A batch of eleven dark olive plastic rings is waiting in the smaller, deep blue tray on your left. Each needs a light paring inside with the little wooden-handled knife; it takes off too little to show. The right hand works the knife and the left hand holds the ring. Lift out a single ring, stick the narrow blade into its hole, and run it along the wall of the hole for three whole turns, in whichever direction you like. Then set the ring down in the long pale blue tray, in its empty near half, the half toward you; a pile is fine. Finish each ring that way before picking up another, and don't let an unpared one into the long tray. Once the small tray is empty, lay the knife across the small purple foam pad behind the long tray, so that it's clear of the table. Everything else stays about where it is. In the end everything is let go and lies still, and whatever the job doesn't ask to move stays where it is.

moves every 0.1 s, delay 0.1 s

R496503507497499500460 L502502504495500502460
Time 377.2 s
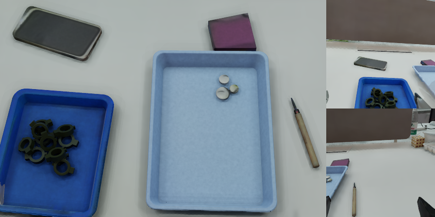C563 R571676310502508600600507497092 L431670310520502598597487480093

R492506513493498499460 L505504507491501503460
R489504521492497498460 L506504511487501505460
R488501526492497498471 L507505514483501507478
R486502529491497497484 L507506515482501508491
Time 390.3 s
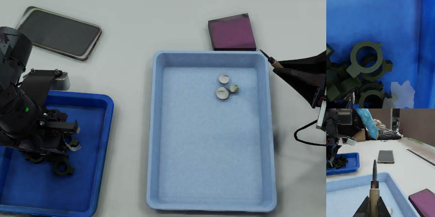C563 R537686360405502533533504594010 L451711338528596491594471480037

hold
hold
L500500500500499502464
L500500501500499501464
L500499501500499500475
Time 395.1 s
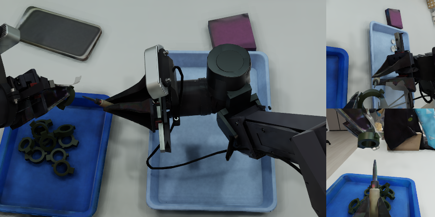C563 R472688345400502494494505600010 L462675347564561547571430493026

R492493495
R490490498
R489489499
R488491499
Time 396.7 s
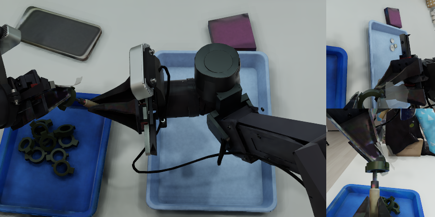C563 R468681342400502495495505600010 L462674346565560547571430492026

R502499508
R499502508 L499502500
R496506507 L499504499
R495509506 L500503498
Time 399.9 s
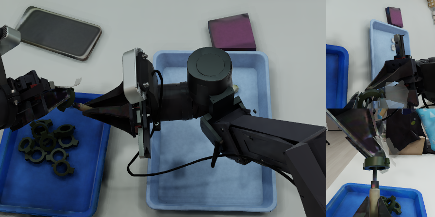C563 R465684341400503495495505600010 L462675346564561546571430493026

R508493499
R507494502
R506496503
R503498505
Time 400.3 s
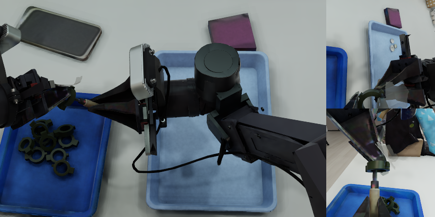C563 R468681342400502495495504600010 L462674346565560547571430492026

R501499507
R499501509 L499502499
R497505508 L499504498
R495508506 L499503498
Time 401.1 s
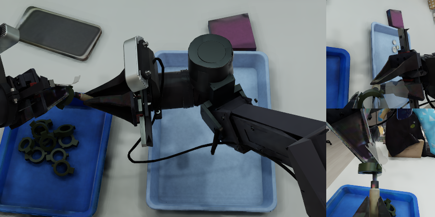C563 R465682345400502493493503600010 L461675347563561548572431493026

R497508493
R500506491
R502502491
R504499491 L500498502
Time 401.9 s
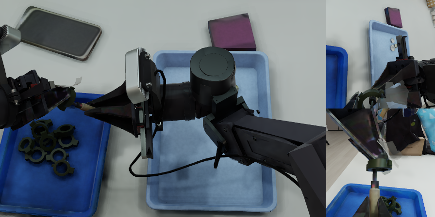C563 R466682341400503495495504600010 L462675346565561547571430492026

R506497503
R504498502
R502499504
R501499506
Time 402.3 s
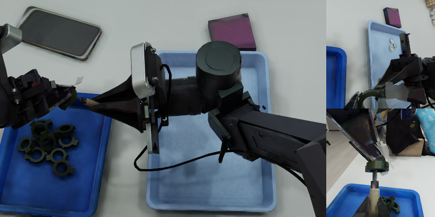C563 R468681342400502494494504600010 L462674346565560547571430492026

R501500506 L500502499
R501502503 L499504498
R501503502 L499503498
R501503502 L500503498
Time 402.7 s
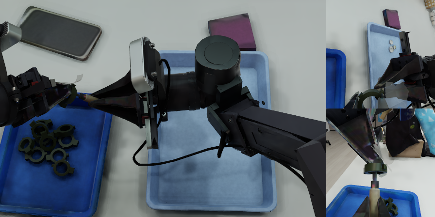C563 R468680343400502493493504600010 L462674347565560547571430491026

R501502501 L500503498
R501502501 L500502499
R501502502
R501501502
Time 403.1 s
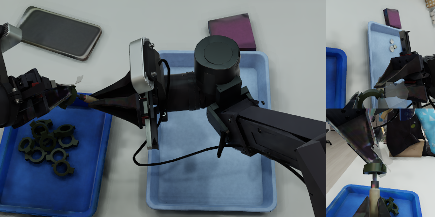C563 R468680343400502493493504600010 L462674347564560547571431491026

R501500502
R501500502
R501500502
hold
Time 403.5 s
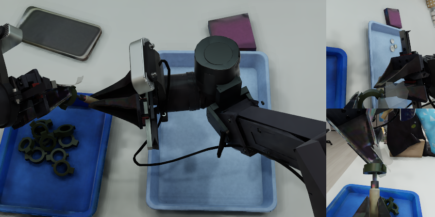C563 R468680343400502492492504600010 L462674347564561547572431492026

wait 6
R497505499
R494509498
R500514498
R507517497
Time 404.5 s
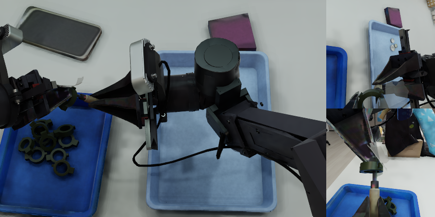C563 R467682344400502494494503600010 L462675346564561547572431492026

R521517499 L510503497501500504490
R530515500499500500491 L519508492500500508490
R522510498 L515507493500500507490
R520504495499499500491 L515507494499499509490
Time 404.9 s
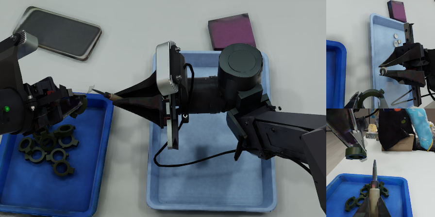C563 R477687348400501500500503600010 L467678344561565545575435492026

R524501492499500499491 L520511492499498512490
R531499496499502499491 L527512489499499514490
R533496500501502500491 L526514490499498514490
R532498498501501500491 L524514491499497514490
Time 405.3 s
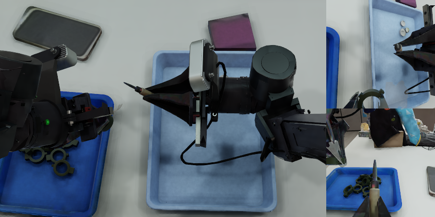C563 R489687351400502507507505600010 L476683339551575542584447494026

R530499496500501500491 L524513491499497514490
R530499496500502500491 L524513491499497514490
R531499497500502500491 L525513491499497515490
R530499498500501500491 L524514491499497514490
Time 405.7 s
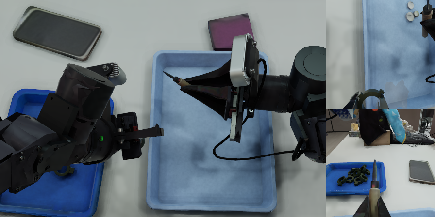C563 R503687354401502516516504599010 L487689334536585539593463495026

R530498498500501499491 L523515491499497514490
R530498497499501499491 L522516491499497515490
R529499497499501500491 L522516491499497515490
R529501497499501500491 L516521494499497514490
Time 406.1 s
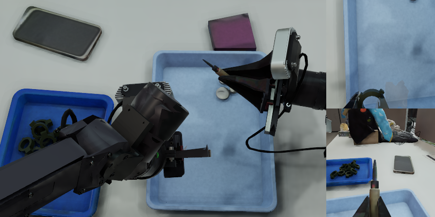C563 R517686357403502524524504597010 L497696329520591536598480496026

R525501497499501500491 L509524497499497513490
R520500496499500500491 L504522499500498511490
R514500495499499500491 L504516500501498509490
R506500493 L503508502502498506490
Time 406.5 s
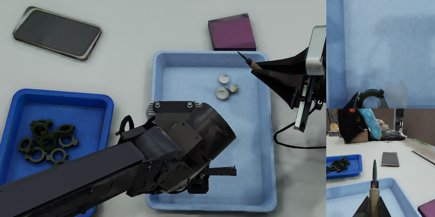C563 R529686360405502531532504595010 L502706326505595532600495497026

R503500493499497500491 L500507503502499504490
R503500493499497500491 L498508504502499502490
R502500493500497500491 L499508504
R502500493499497500491 L499507504502499501490
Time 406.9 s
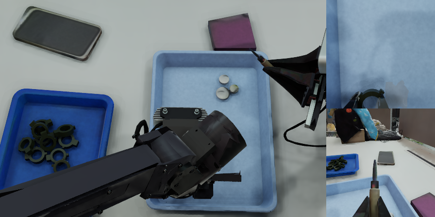C563 R533686361406502534534504594010 L502710326501595531600499498026

R500501493499497500491 L499506505502499501490
R500501493499496500491 L499506504503499502490
R500501493499496500491 L499507504503499502490
R499501493499496500491 L499506504502499501490
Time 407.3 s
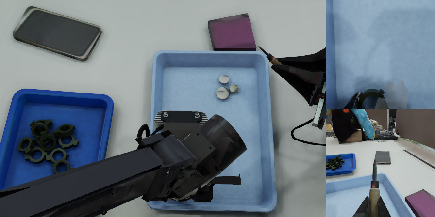C563 R536685362406502535535503594010 L502713326500595531600500498026

R496501493499496500491 L500502504
R493501492499496500491 L500500504
R493502492499496500491 L500499504
R493502492499496500491 L500499504
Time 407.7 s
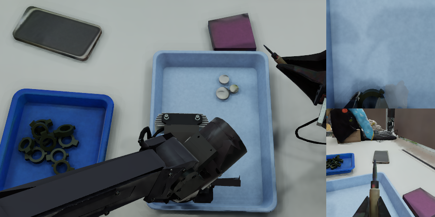C563 R538685362407502536536503593010 L502714326500595531600501498026

R493501493499496500491 L499499504
R494501494499496500491 L500498504
R497500496 L499499503
R498500498 L499499502
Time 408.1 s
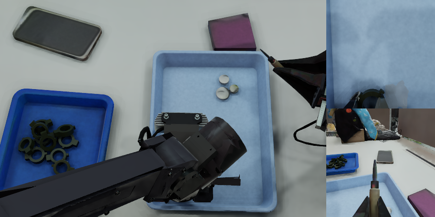C563 R537686360406502533533504594010 L502714326500595532600501498026

hold
hold
hold
hold
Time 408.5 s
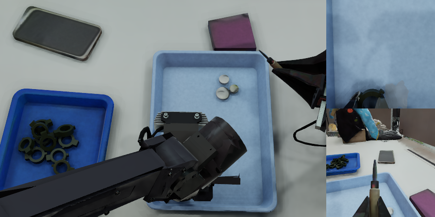C563 R536686360405502532533505594010 L502714327500595533600501498026

L500500500501500500514
L500500500501500500512
L500499500500500500508
hold
hold
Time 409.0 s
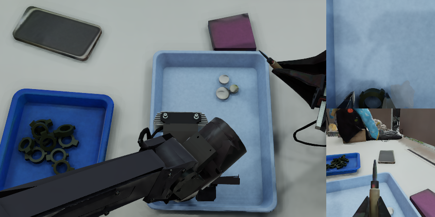C563 R536686360405502532532505594010 L502714327499594533600501499037

hold
L501487499
L501474499
L488466501499493497500
L475466503498487495500
L466481502496485495500
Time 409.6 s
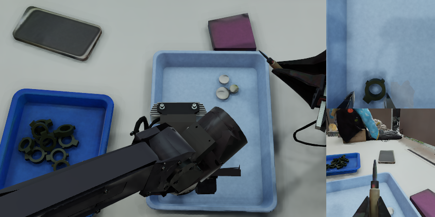C563 R536686360405502532532505594010 L500704327500594533600499503037

L461496503496485495500
L467503501496488496500
L470502504498489494500
L470502504498488493500
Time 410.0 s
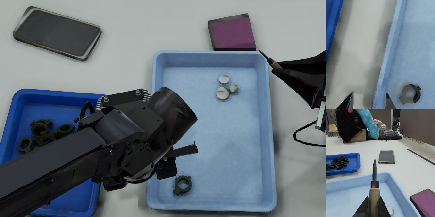C563 R536686360405502532532505594010 L485701329499595530597494522037

L473502504498489494500
L471502505498489494500
L468503505498488494500
L472502504498489494500
